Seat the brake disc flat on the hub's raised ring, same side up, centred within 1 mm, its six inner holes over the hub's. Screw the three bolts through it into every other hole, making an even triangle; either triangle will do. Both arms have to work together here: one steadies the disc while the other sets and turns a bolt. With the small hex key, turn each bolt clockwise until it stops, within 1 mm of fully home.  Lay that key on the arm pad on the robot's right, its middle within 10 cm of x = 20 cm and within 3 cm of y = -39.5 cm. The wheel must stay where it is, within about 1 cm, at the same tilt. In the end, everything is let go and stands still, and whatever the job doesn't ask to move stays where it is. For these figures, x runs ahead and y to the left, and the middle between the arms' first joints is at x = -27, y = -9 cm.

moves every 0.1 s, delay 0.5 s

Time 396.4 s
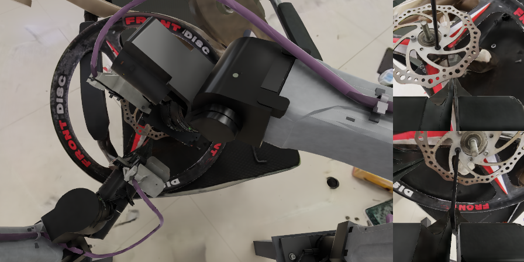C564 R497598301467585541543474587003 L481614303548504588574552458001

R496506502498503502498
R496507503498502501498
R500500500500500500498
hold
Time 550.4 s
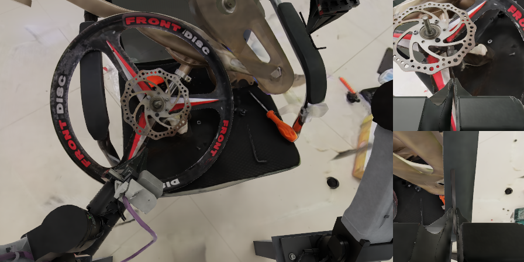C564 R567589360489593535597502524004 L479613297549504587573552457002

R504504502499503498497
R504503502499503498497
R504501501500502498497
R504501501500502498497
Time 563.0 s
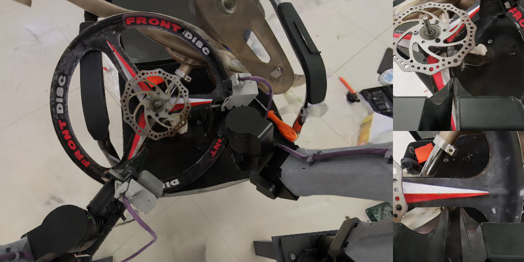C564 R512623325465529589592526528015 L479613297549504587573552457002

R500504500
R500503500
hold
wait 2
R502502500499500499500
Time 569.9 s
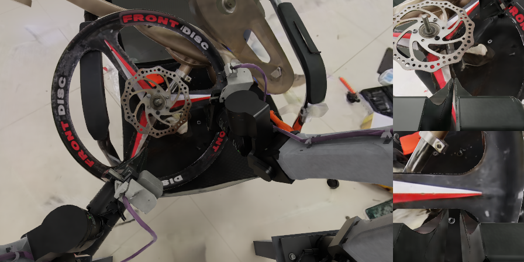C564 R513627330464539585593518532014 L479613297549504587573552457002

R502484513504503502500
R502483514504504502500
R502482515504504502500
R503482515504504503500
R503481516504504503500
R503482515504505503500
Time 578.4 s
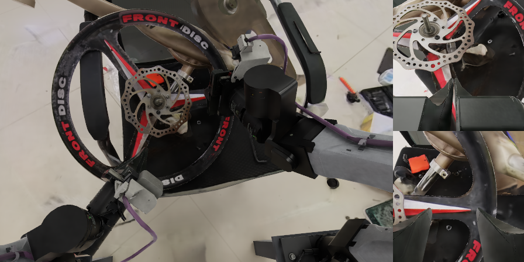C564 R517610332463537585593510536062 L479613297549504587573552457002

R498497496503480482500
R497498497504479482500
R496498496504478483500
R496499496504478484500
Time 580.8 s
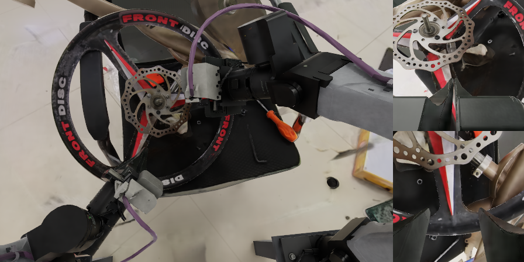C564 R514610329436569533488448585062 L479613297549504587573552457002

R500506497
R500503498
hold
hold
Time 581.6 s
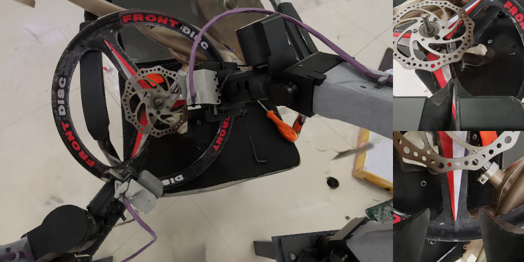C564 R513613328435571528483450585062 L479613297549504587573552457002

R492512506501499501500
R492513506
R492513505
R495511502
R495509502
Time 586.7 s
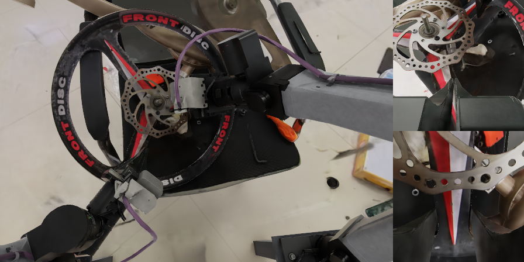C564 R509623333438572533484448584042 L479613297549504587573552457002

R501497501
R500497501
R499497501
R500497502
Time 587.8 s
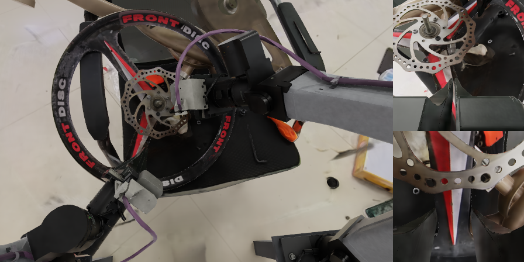C564 R510622333438572533483447583042 L479613297549504587573552457002

R500492509
R499491511
R499491511
R499491512
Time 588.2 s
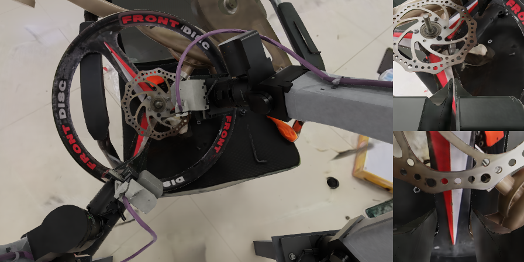C564 R510622332439572532482447583042 L479613297549504587573552457002

R499491512
R498491512
R498491512
R498491512
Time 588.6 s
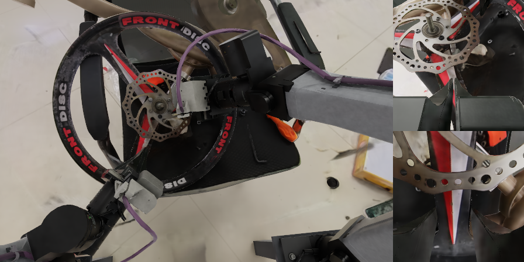C564 R510622332439573531480448583042 L479613297549504587573552457002

R498492511
R497494509
R497496507
R497497506499502502490
R497497505500502502490
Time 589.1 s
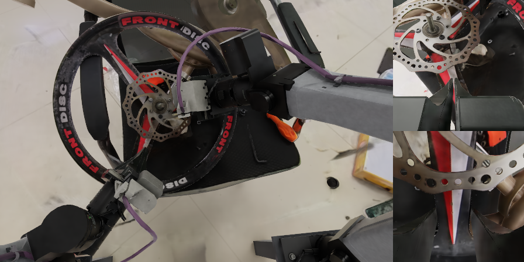C564 R511622332439573531478447582042 L479613297549504587573552457002

R498496505500502502490
R499496504500502502490
R498496503
R499497503
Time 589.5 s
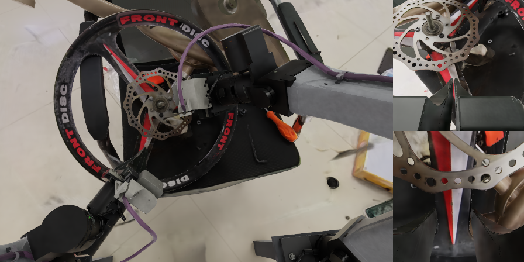C564 R511621333439573530477447582042 L479613297549504587573552457002

R499497502
R499497502
R499498501
R500498501
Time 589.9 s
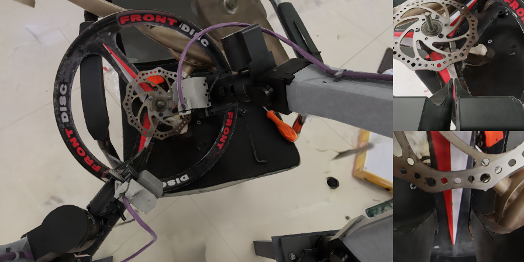C564 R510621334439573530477447582042 L479613297549504587573552457002

hold
hold
hold
R501500501
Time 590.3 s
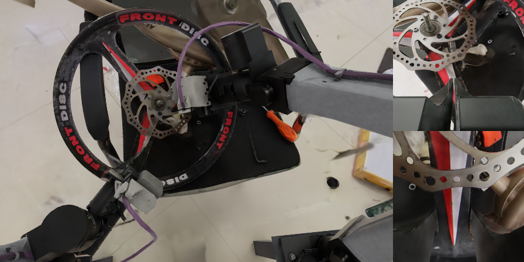C564 R510621334438572531479447582042 L479613297549504587573552457002

R502500501
R503500502
R504501502
R505501502
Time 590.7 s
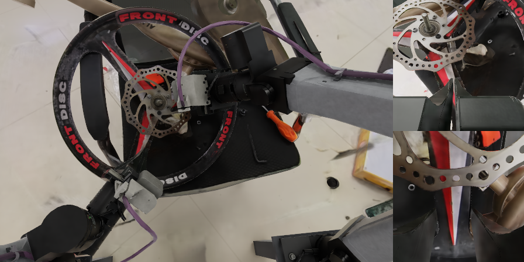C564 R510621334438572531480447582042 L479613297549504587573552457002

R505501502
R506502503
R507502503
R507502503
R507502503
R507503502
R507503502
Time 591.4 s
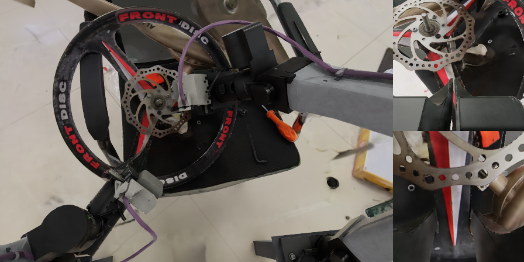C564 R510620334437572530480447582042 L479613297549504587573552457002

R506503502
R506503502
R505503501
R505503501
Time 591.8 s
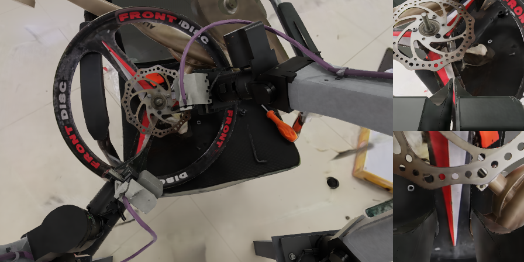C564 R510620335436571530480447582042 L479613297549504587573552457002

R505503501
R506503502
R507504502
R507504502
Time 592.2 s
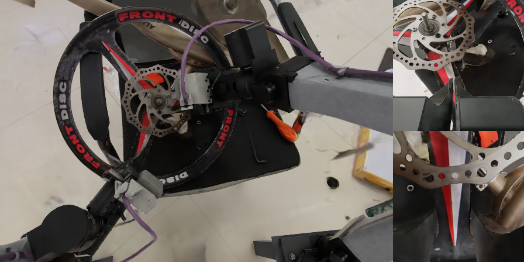C564 R510620335436571530480447582042 L479613297549504587573552457002

R508504503
R508505503500502497490
R508505502500502497490
R508505502500502497490
R508505502500502497490
R508505502500502497490
R507505502500502497490
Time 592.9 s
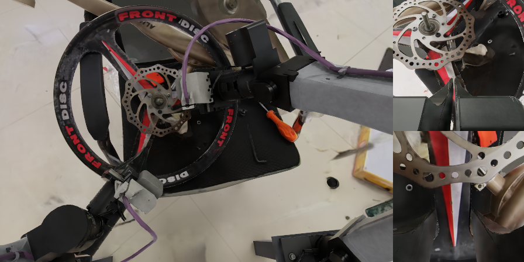C564 R510620335435570530479446582042 L479613297549504587573552457002

R507505502500502497490
R508505502500502497490
R508505502500502497490
R506505502
R505505502500501498490
R504504502
R504504502499501499490
R503504502
R502504502499500500490
R501504501
R500505501498500500490
R500504501
R500504500
R500504500
R500504500
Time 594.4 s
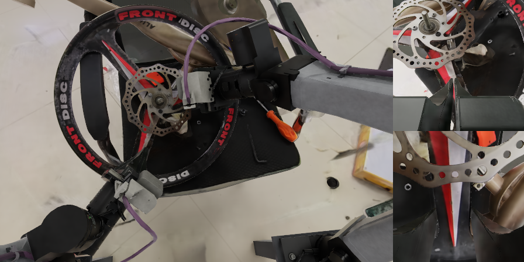C564 R511620336435570529479446582042 L479613297549504587573552457002

R500504500
R500503500
R500503500
R500503500
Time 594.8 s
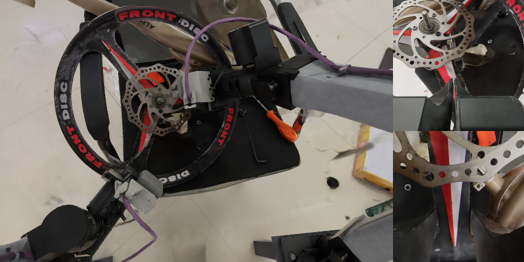C564 R511620336434570529479446582042 L479613297549504587573552457002

R501503500
R501502499
R501502499
R500503499
R500503499
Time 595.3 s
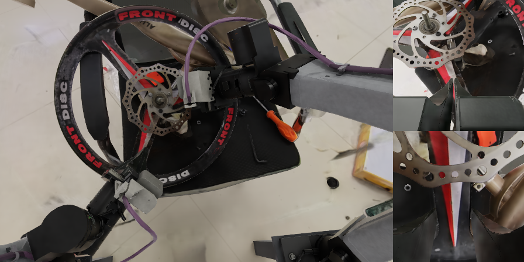C564 R510620336434570528479447582042 L479613297549504587573552457002

R500504499
R500505499
R499505499
R499506499
R500505499
R500505499
R500505499
R500505499
R500504499
R500504499
R500504499
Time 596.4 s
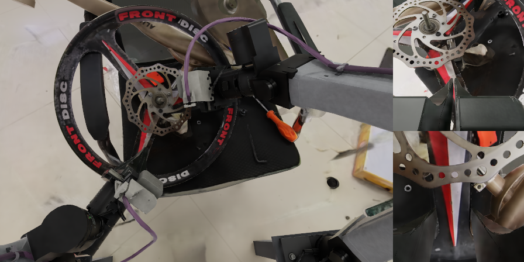C564 R510620336434570528480447582042 L479613297549504587573552457002

R500504499
R500505498
R500505497
R500505497
R500505496
R500505495
R500506495
R500506495
R500506494
R500506494
R500506494
R501506494
R501506494
R501506494
R501505494
R502505494
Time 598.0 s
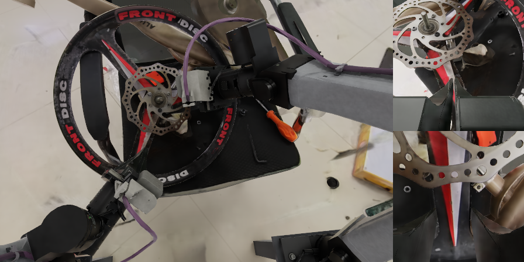C564 R510620336434569529481447583042 L479613297549504587573552457002

R502505494499498498529
R502505494499498498529
R501506494499498498525
R498506488497495500500
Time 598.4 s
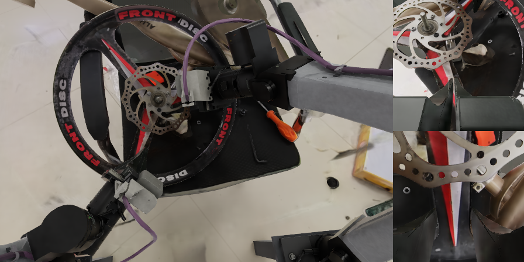C564 R510620336434569530481447583042 L479613297549504587573552457002

R497506488497494500500
R496505488497494501500
R495502490498494501500
R495499494499495501500
R496496498499497501500
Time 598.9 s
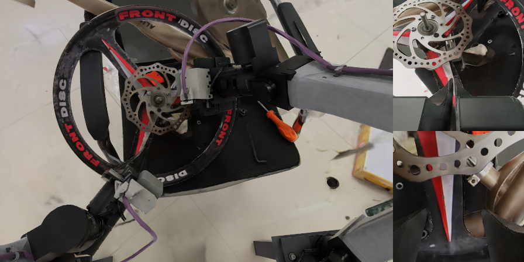C564 R511620338437570534484445582070 L479613297549504587573552457002

R497495500
R497494502
R497493504
R497493504
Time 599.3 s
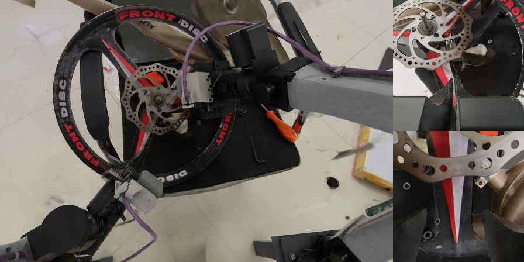C564 R511622336436571530481447583070 L479613297549504587573552457002

R497493504
R497493504
R497493505
R497493505
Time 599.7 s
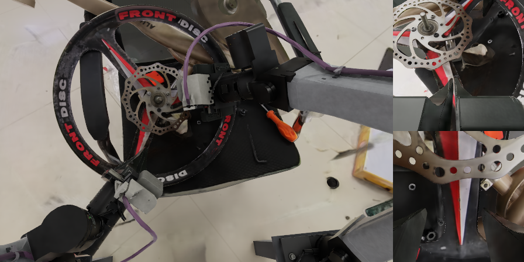C564 R511622335436571528479449583070 L479613297549504587573552457002

R498494504
R499496503
R499498501
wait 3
R502493496 L502495498501501498518
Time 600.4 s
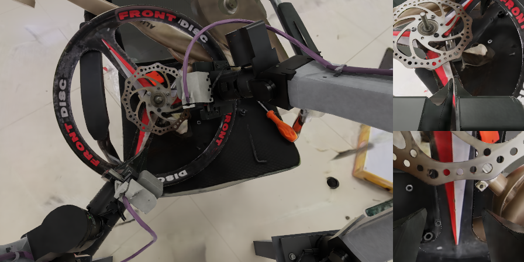C564 R510621336435570529480448583070 L479613297549504587573552457002

R505485492 L505490496502502497518
R511475488 L508483493503504494510
R516470486 L510476490505505492500
R523472484 L511473489505505491500
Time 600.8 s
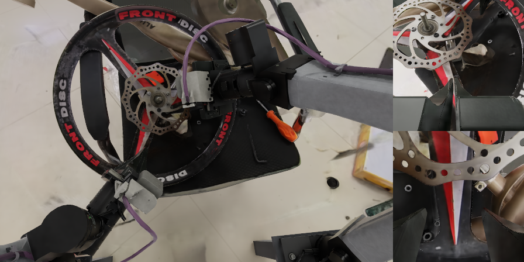C564 R510621336435570529480447583070 L479613297549504587573552457002

R529477484 L510471489505505491500
R533484482 L509469489506505490500
R534491479 L510469489506505490500
R523503483497500498500 L507479493504503493500
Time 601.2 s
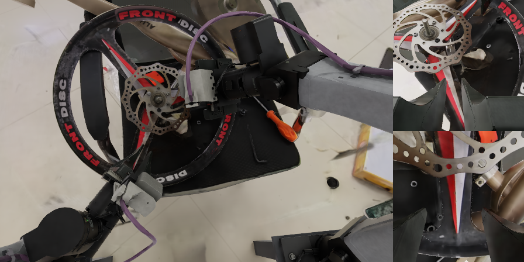C564 R513613332435570529480448583070 L481609295551499586574550456019

R511512488497499498500 L504486496502501495500
R505520491495499498500 L502491499501500497500
R505523492494500497500 L502492499
R505522492495500497500 L502493500
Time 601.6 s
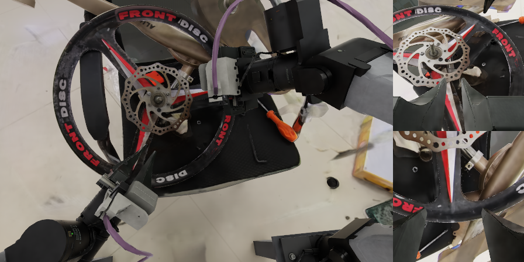C564 R523601328434568532482445581070 L484600292555489583577546455019

R505522493495500497500 L502494500
R504517495496500498500 L502494500
R503510498 L501495501
R501507499 L501497501
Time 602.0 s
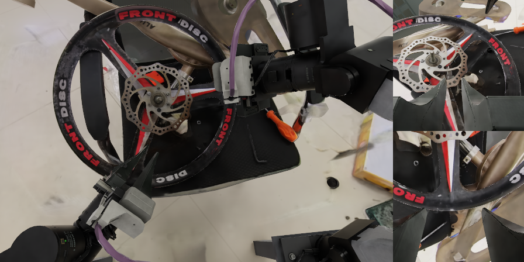C564 R524598327433567533482443580070 L485598291556487582577544454019

R500505500
R500504500
R500503500
hold
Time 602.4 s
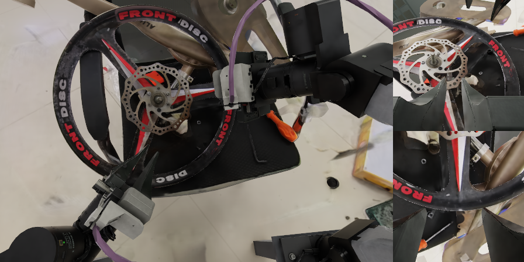C564 R526602325435569530481446582070 L485597290556485582578543454019

hold
hold
hold
hold
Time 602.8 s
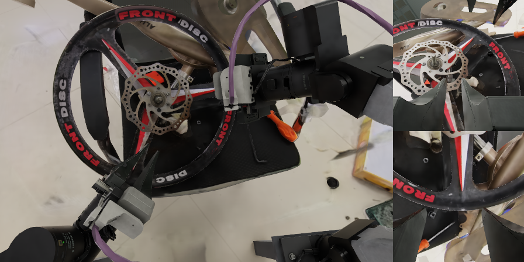C564 R526603325435570529480447582070 L485596291556485582578543455019

hold
hold
hold
hold
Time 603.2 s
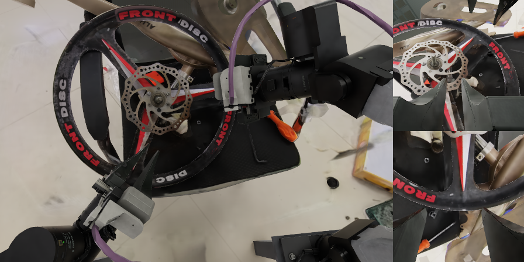C564 R526604325435570529480447583070 L485596291556485582578543455019

hold
hold
hold
hold
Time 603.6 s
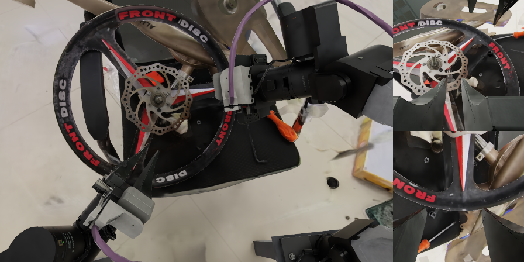C564 R526604325435570529480447583070 L485596291556485582578543455019

hold
